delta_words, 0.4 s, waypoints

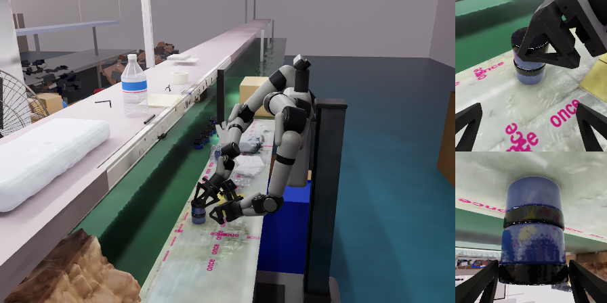R -111 750 1460, -63 71 -32, 45 0 -89, 64. L -28 741 1374, -66 42 62, 69 1 73, 89. Camera 834, 0 34 94, 100 0 0

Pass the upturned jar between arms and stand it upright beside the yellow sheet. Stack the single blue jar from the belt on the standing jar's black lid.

R right 5 up 8 away 3 tipaway 0 open 26 L right 0 open 1
